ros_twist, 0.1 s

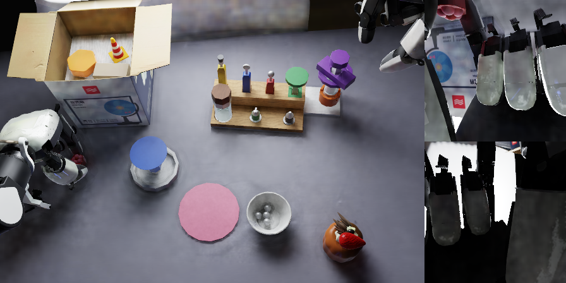R 546 -193 206, -30 71 -63, -92 -39 0, 37, tips 40 102 69, 43 40 74, 22 73 5, 37 71 -9, 48 71 -25. L 479 288 12, 25 -76 -60, 95 32 -1, 23, tips 45 -95 69, 44 -46 72, 22 -72 11, 34 -72 -3, 47 -70 -18. Camera 136 -7 712, 47 7 -88, 1 -100 -8

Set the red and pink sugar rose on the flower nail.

right_twist: {linear: {x: 0.000, y: 0.000, z: 0.000}, angular: {x: 0.00, y: 0.00, z: 0.00}}
right_gripper: {position: 0.044}
right_thumb: {thumb_x: 0.000, thumb_y: 0.000, thumb_z: 0.000}
right_index: {index_x: 0.000, index_y: 0.000, index_z: 0.000}
right_middle: {middle_x: 0.000, middle_y: 0.000, middle_z: 0.000}
right_ring: {ring_x: 0.000, ring_y: 0.000, ring_z: 0.000}
right_little: {little_x: 0.000, little_y: 0.000, little_z: 0.000}
left_twist: {linear: {x: 0.000, y: 0.000, z: 0.000}, angular: {x: 0.00, y: 0.00, z: 0.00}}
left_gripper: {position: 0.016}
left_thumb: {thumb_x: 0.000, thumb_y: 0.014, thumb_z: -0.004}
left_index: {index_x: 0.000, index_y: 0.000, index_z: 0.000}
left_middle: {middle_x: 0.000, middle_y: 0.000, middle_z: 0.000}
left_ring: {ring_x: 0.000, ring_y: 0.000, ring_z: 0.000}
left_little: {little_x: 0.000, little_y: 0.000, little_z: 0.000}
